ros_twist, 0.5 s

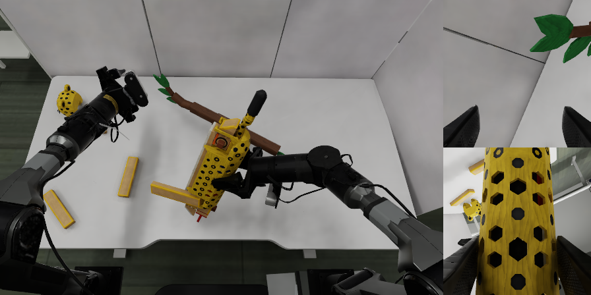R 233 -10 243, 8 90 -43, -87 28 41, 62. L 484 247 224, 85 -10 -52, -52 -38 -76, 69. Camera 4 -2 856, 43 -1 -90, 2 -100 2

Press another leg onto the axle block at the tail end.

right_twist: {linear: {x: 0.000, y: -0.001, z: 0.002}, angular: {x: -0.01, y: 0.00, z: -0.01}}
right_gripper: {position: 0.021}
left_twist: {linear: {x: 0.018, y: 0.100, z: -0.048}, angular: {x: -0.30, y: 0.23, z: 0.58}}
left_gripper: {position: 0.070}
